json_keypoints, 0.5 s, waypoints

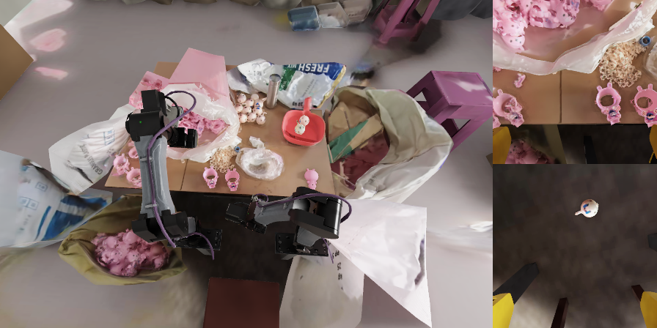R 89 -8 381, 22 2 -98, -25 -96 -8, 84. L 271 264 717, 47 2 -88, 1 -100 -1, 93. Camera -156 12 1336, 49 1 -87, 6 -100 2
{"right": {"points": [62.3, -11.0, 498.4, 101.6, 41.8, 385.5, 75.4, -58.0, 377.2]}, "left": {"points": [214.4, 262.6, 823.3, 271.1, 208.0, 716.6, 270.0, 321.0, 718.0]}}

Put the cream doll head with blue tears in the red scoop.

{"right": {"points": [55.9, -27.5, 340.8, 112.2, 28.9, 236.8, 73.0, -66.3, 216.9]}, "left": {"points": [214.3, 262.6, 823.4, 270.9, 207.9, 716.7, 269.9, 320.9, 718.1]}}
